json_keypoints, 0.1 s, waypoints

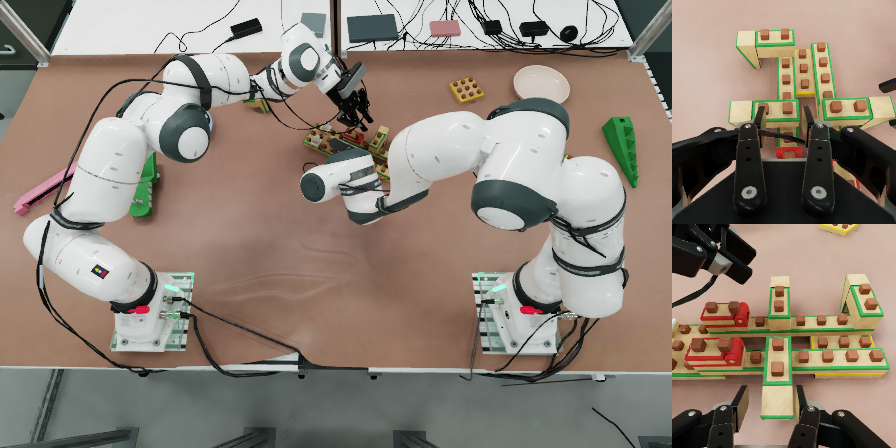R 386 -66 81, 63 -31 -71, -49 -87 -4, 47. L 523 -101 132, -35 -62 -70, -86 50 -1, 36. Camera -268 -27 1087, 42 2 -91, 0 -100 -2
{"right": {"points": [311.4, -28.1, 167.1, 402.7, -36.5, 82.8, 370.2, -95.1, 80.0]}, "left": {"points": [565.6, -26.3, 215.9, 499.0, -87.0, 131.9, 547.7, -115.4, 132.7]}}

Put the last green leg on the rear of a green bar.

{"right": {"points": [287.9, -18.3, 201.5, 387.4, -10.0, 115.9, 335.5, -104.1, 114.0]}, "left": {"points": [593.9, 2.1, 251.3, 505.2, -37.3, 162.6, 597.3, -93.2, 160.7]}}
